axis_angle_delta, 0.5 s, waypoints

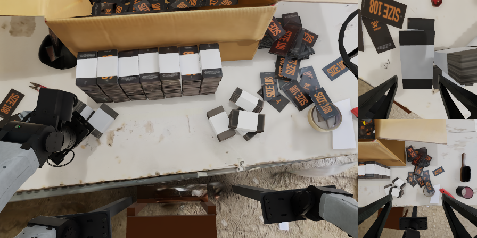R 275 -355 322, 48 1 -88, -2 -100 -2, 98. L 243 288 56, 19 17 -97, 66 -75 0, 80. Camera 115 10 707, 22 -2 -97, -11 -99 0

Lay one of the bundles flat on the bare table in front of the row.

left position: 0.0 0.2 -0.8; rotation: 0.21 0.98 0.00 0.1
